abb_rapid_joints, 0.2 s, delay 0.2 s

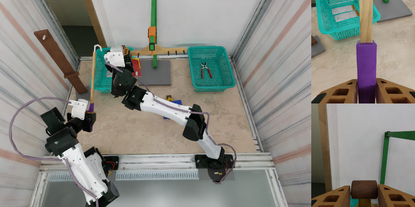R joints 67 125 126 26 64 -27, 363 138 454, 98 0 19, -1 -100 5, 27. L joints 35 33 60 -76 39 36, 167 292 269, 78 -21 -59, -27 -96 0, 16. Camera -172 -3 950, 49 0 -87, -1 -100 -1
T_ROB_R: MoveAbsJ [66.8,125.4,125.5,25.9,64.0,-26.5], vmax, fine, tool0;
T_ROB_R: g_MoveTo 27.1;
T_ROB_L: MoveAbsJ [34.7,33.2,60.5,-75.6,39.0,35.6], vmax, fine, tool0;
T_ROB_L: g_MoveTo 15.8;

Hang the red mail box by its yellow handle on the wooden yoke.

T_ROB_R: MoveAbsJ [66.3,120.4,112.6,34.5,63.4,-25.7], vmax, fine, tool0;
T_ROB_R: g_MoveTo 12.4;
T_ROB_L: g_MoveTo 0.0;
